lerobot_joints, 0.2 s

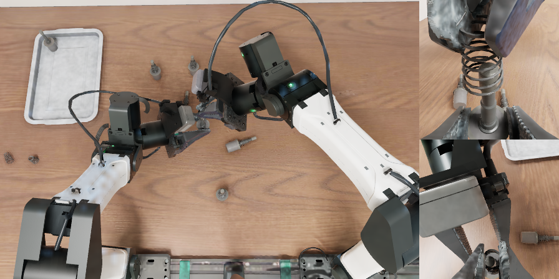R joints 31 101 84 -38 -42 -40, 319 68 215, 3 79 -62, 100 -7 -4, 14. L joints -6 88 36 15 61 33, 315 74 144, 30 -90 -31, -95 -31 -1, 26. Camera 28 39 888, 32 2 -95, 0 -100 -2
{"right_j1.pos": 31.1, "right_j2.pos": 101.4, "right_j3.pos": 84.3, "right_j4.pos": -38.2, "right_j5.pos": -41.8, "right_j6.pos": -40.4, "right_grip.pos": 14, "left_j1.pos": -5.7, "left_j2.pos": 87.9, "left_j3.pos": 35.5, "left_j4.pos": 15.3, "left_j5.pos": 61.0, "left_j6.pos": 33.5, "left_grip.pos": 27}

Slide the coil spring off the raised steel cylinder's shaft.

{"right_j1.pos": 28.2, "right_j2.pos": 100.5, "right_j3.pos": 90.4, "right_j4.pos": -43.8, "right_j5.pos": -47.1, "right_j6.pos": -42.9, "right_grip.pos": 0, "left_j1.pos": 0.5, "left_j2.pos": 90.1, "left_j3.pos": 34.6, "left_j4.pos": 17.1, "left_j5.pos": 56.7, "left_j6.pos": 32.2, "left_grip.pos": 0}
